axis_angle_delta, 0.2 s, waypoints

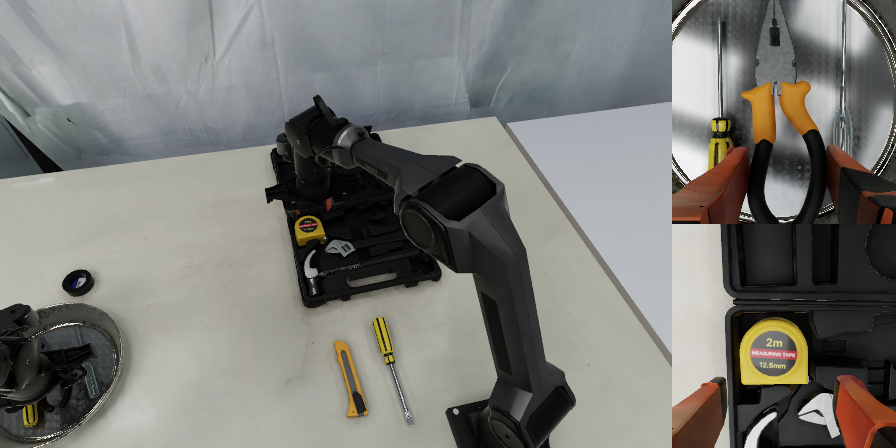R 431 -93 96, 16 1 -99, 2 -100 -1, 62. L 209 349 45, 22 9 -97, 32 -95 -2, 47. Camera -92 -15 717, 60 -15 -78, -21 -98 2

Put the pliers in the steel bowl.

right position: 0.0 0.0 0.0; rotation: -0.06 0.45 -0.89 0.1; gripper: 6.3
left position: 0.5 0.0 -0.9; rotation: -0.05 -0.95 0.32 1.7; gripper: 0.2
